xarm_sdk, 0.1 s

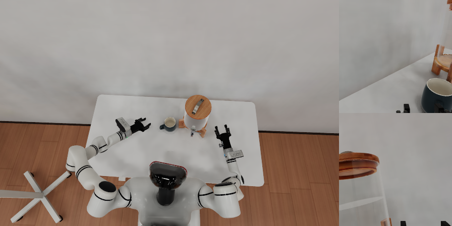R 409 -339 159, 97 21 11, 23 -95 -19, 59. L 457 141 138, 59 -69 -42, -74 -67 5, 46. Camera -20 -36 1354, 41 2 -91, 0 -100 -2
right.set_servo_cartesian([409.0, -338.6, 159.2, -60.7, -77.1, -106.5])
right.set_gripper_position(850)
left.set_servo_cartesian([456.8, 140.8, 137.8, 173.9, -64.9, -42.6])
left.set_gripper_position(652)

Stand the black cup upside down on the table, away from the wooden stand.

left.set_servo_cartesian([459.9, 122.9, 136.7, 179.5, -57.9, -53.5])
left.set_gripper_position(637)
